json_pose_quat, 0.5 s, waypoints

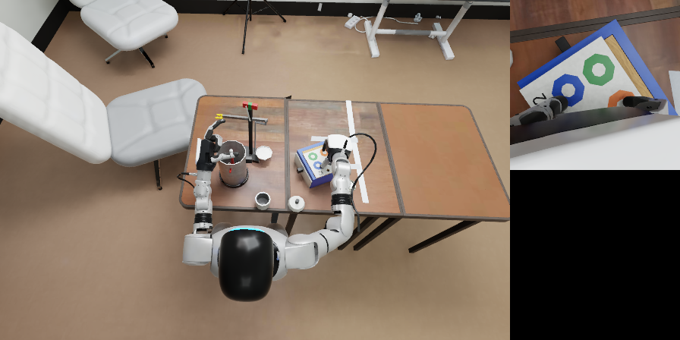R 432 -279 105, 11 33 -94, 98 -18 5, 64, tips -20 95 174, -20 174 178, -20 111 95, -39 113 88, -57 125 83. L 389 86 278, 22 -87 43, 82 41 41, 104, tips 4 71 174, 4 198 174, 13 112 98, 34 115 95, 53 125 92. Camera -173 -20 1067, 49 1 -87, 4 -100 0
{"right": {"position": [0.432, -0.279, 0.105], "rotation": [0.092, -0.753, -0.634, -0.150], "gripper": 0.064, "thumb": [-0.020, 0.095, 0.174], "index": [-0.020, 0.174, 0.178], "middle": [-0.020, 0.111, 0.095], "ring": [-0.039, 0.113, 0.088], "little": [-0.057, 0.125, 0.083]}, "left": {"position": [0.389, 0.086, 0.278], "rotation": [0.770, 0.416, 0.334, -0.350], "gripper": 0.104, "thumb": [0.004, 0.071, 0.174], "index": [0.004, 0.198, 0.174], "middle": [0.013, 0.112, 0.098], "ring": [0.034, 0.115, 0.095], "little": [0.053, 0.125, 0.092]}}

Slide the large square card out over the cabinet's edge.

{"right": {"position": [0.405, -0.282, 0.098], "rotation": [0.104, -0.757, -0.631, -0.137], "gripper": 0.073, "thumb": [-0.020, 0.096, 0.174], "index": [-0.020, 0.173, 0.178]}, "left": {"position": [0.390, 0.087, 0.278]}}
